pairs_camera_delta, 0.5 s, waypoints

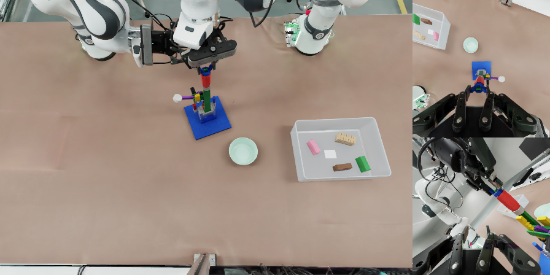R -30 -313 836, 100 9 -4, -6 88 46, 46. L -3 -216 759, 5 36 93, -94 33 -8, 41. Camera 1022, -4 -35 -94

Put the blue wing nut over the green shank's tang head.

R: position x=+0 y=+0 z=+0 grip=-1 | L: position x=-4 y=+1 z=+1 rotation rx=+0.3 ry=+0.3 rz=-0.1 grip=-40
